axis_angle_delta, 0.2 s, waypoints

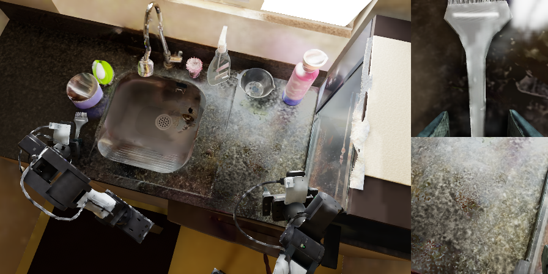R 323 -158 246, 54 45 -71, 64 -77 0, 97. L 107 552 14, 56 32 -77, 49 -87 0, 41. Camera 79 -62 1118, 27 19 -94, 56 -83 0

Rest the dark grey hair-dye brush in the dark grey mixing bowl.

right position: 0.0 0.0 0.0; rotation: -0.58 0.68 -0.45 0.1; gripper: 9.8
left position: 0.0 -0.1 -0.1; gripper: 0.0
